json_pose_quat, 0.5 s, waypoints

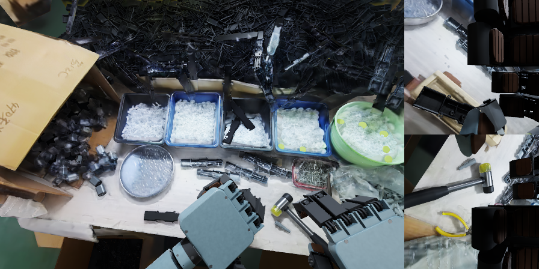R 439 -179 109, 8 0 -100, -100 -3 -8, 47, tips -74 -71 110, -81 -126 117, -60 -143 115, -14 -82 61, 5 -92 53. L 467 -30 67, 26 14 -95, 86 -49 16, 14, tips -69 83 98, -71 113 107, -44 109 99, -12 83 61, 8 92 53. Camera 428 25 534, 43 4 -90, 5 -100 -2
{"right": {"position": [0.439, -0.179, 0.109], "rotation": [0.029, -0.718, 0.694, -0.030], "gripper": 0.047, "thumb": [-0.074, -0.071, 0.110], "index": [-0.081, -0.126, 0.117], "middle": [-0.060, -0.143, 0.115], "ring": [-0.014, -0.082, 0.061], "little": [0.005, -0.092, 0.053]}, "left": {"position": [0.467, -0.030, 0.067], "rotation": [0.005, 0.850, 0.504, 0.150], "gripper": 0.014, "thumb": [-0.069, 0.083, 0.098], "index": [-0.071, 0.113, 0.107], "middle": [-0.044, 0.109, 0.099], "ring": [-0.012, 0.083, 0.061], "little": [0.008, 0.092, 0.053]}}

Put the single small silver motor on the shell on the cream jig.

{"right": {"position": [0.437, -0.186, 0.109], "rotation": [0.029, -0.718, 0.694, -0.029], "gripper": 0.051, "thumb": [-0.073, -0.072, 0.109], "index": [-0.080, -0.125, 0.116], "middle": [-0.060, -0.142, 0.115], "ring": [-0.014, -0.082, 0.062]}, "left": {"position": [0.468, -0.038, 0.068], "rotation": [0.006, 0.853, 0.500, 0.151], "gripper": 0.011, "thumb": [-0.069, 0.083, 0.099], "middle": [-0.044, 0.109, 0.098], "ring": [-0.012, 0.082, 0.061]}}
